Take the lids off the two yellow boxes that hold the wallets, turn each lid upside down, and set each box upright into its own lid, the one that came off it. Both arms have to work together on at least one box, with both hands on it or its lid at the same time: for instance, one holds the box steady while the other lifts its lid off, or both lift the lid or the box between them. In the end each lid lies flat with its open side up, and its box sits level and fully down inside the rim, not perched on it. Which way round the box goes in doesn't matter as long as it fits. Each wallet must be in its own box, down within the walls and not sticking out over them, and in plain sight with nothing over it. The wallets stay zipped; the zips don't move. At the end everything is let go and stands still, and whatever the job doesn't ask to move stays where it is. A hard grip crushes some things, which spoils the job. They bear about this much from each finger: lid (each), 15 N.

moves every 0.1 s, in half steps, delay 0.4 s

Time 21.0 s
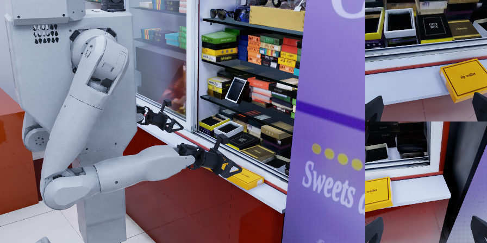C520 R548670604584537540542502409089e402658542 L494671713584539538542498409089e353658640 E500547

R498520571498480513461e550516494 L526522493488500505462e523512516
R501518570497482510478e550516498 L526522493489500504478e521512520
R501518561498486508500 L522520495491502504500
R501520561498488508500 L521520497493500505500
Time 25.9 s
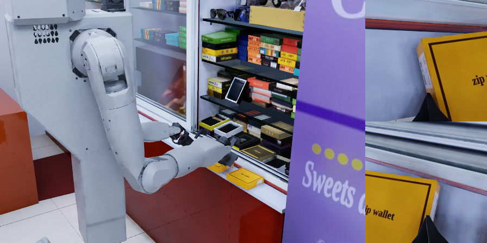C520 R551709691522569568580527446000e464664575 L526715713567573515547474416000e388667667 E500547

R473518491495496506500 L509482482e496498518
R472508493495496506500 L509474482
R476494495496498504500 L509460487
R484480496 L510456489
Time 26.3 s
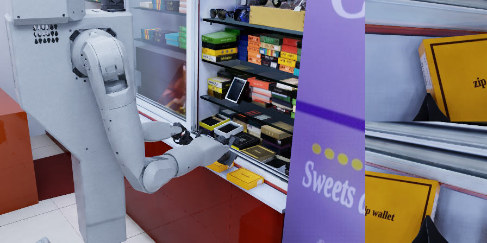C520 R551709692525569567580525445000e464664575 L527715714566573518549476416000e389667667 E500547

R492470498e510500485 L506456492
R497464501e514498485 L505460494e494498521
R504472496 L504468497e492496530
R511478492 L499478506
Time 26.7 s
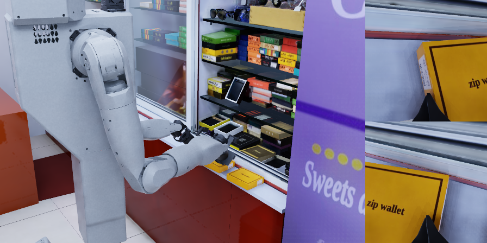C520 R548709691522572566580525445000e464664574 L528710713567573516548475416000e389667670 E500547

R507490495 L498488508
R504498497 L500496500
R502500496
R504500497
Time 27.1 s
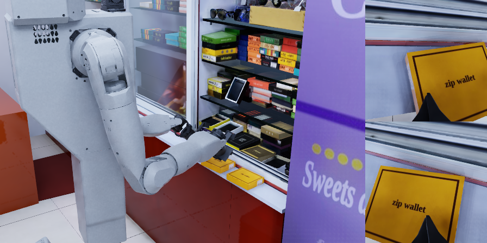C520 R545704692521572566580527446000e464664573 L529704711567572515547473416000e388667672 E500547

R504502497
R504500497
R504500497
hold
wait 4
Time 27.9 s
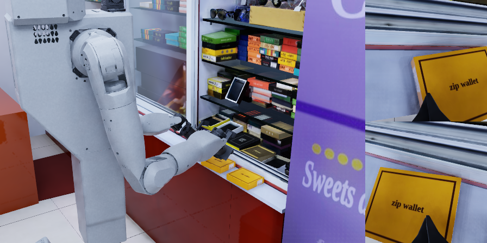C520 R545703692521572566580526446000e465664572 L529703712568572516547474416000e388666673 E500547

R511500492 L498500504
R522500487 L496500509
R538508478 L495510515
R546516474e546490476 L492518521e487492540
R535534479e540490478 L492534521e486492547
R528544480 L491546522
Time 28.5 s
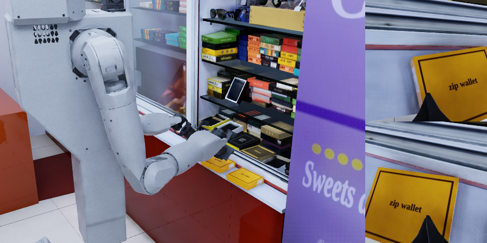C520 R547703691522572566580526446000e466664572 L529702712568572515547473416000e388666673 E500547

R507546495 L496548513
R492546503 L499544502
R487532509 L504530496
R487518513 L509516496e506498514
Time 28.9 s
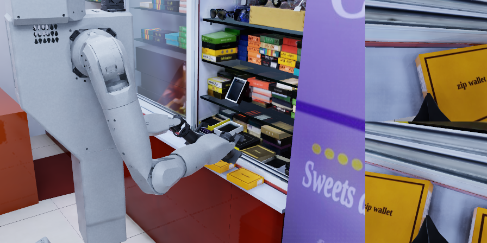C520 R555706686523572566579526445000e472663568 L528706714568572515547473416000e386665678 E500547

R479506523e502500505 L518504491e511498514
R471500530e501500507 L521500484
R474496521 L513500487
R476496513 L509500482
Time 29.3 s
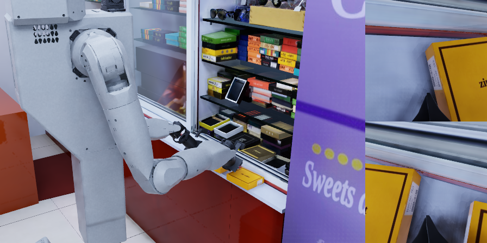C520 R555715685522573565579525444000e473662568 L528714714567573515548473416000e386665679 E500547

R476496508 L503500481
R474498507503496504500 L498498481
R476488508504496504500 L500488482e493498510
R479480510504496504500 L503478486e493498514
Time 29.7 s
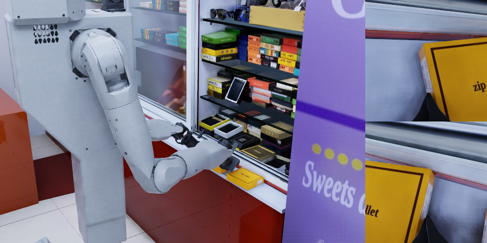C520 R553715688524573564579524444000e473662569 L530714712567573516548475416000e388665680 E500547

R480468513504496504500e507498490 L504466487
R479458514503496504500e512498490 L506458492
R483458512 L506458487
R486456515504496502500 L507460486
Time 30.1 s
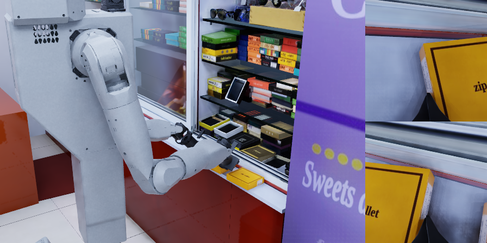C520 R553713687524573564579523443000e472663568 L529713711566573518549476417000e387665680 E500547

R484468514504498504500 L506470487e497496519
R482476513504498504500 L507478486e496494525
R481486515504496504500e511496492 L505488489
R475494519504496504500e511496492 L505490498
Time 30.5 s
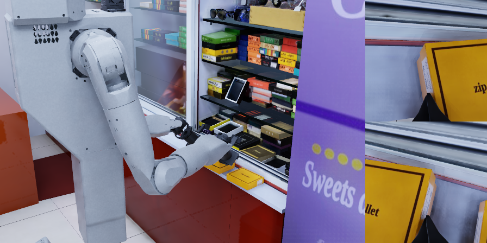C520 R552707687524573564579523444000e474662566 L529706712566573518549476416000e387665681 E500547

R480500513503496504500 L506496487
R486496511 L508496484
R485496513505496503500 L507496486
R482496513504496504500 L506496487
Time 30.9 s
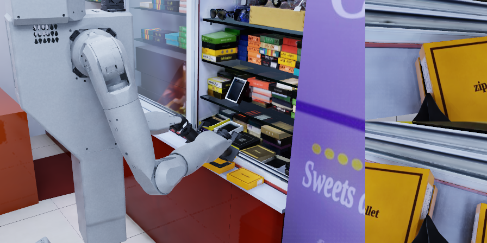C520 R552703687524573564579524443000e475662565 L529703712566573518549476416000e386664684 E500547

R483496512 L505498489
R485498513 L505498489
R486498511 L504498491
R486496511 L504498491
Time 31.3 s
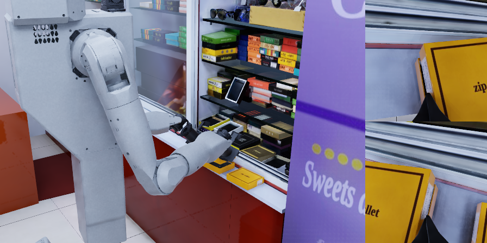C520 R552703687524573564579524443000e476662564 L529703712566573518549476416000e386664684 E500547

R487498509 L503500490
R488496510 L502500492
R488498510 L502500492
R488498510 L503500490
R488496510 L503500490
R488498510 L502500492
R488496510 L502500492
R488496510 L503500490
R488498510 L503500490
R488496510 L502500492
R488498510 L502500492
R485496517 L496500500
R479498525502500501500 L491500509
R465498543502502501500 L479500530498506499500
R452500556501504503500e480504535 L468502547500508500500e465478565
R439502568503504504500e478504540 L459502560501508503500e456470579
R438498574504504504500 L456502565502508501500
R455494558 L471498546500506500500
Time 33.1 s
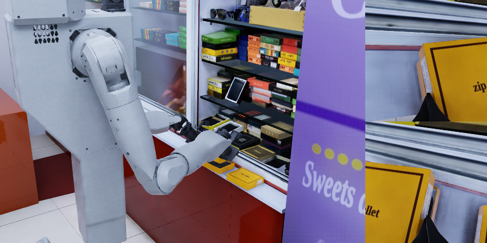C520 R552703689525573564579523443000e475662566 L529702713567572517548475416000e385663686 E500547

R451496558504502502500 L467502544500506500500
R449502557502504501500e484498537 L464504545498508499500e463468556
R446502558e490498533 L464504545497506501500e464466558
R443496565503500504500 L461502556501506503500
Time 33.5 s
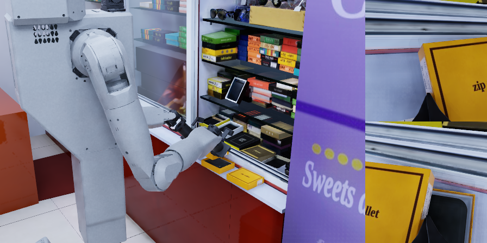C520 R543703699527573563576524439000e471663573 L522702725567573514544476414000e378658699 E500547

R453494568503504504500 L465498552498508499500
R457494559 L470498543
R453492559504502502500e497492532 L469500545500504500500
R457496555502504501500e503492530 L470502538498508499500e473464545
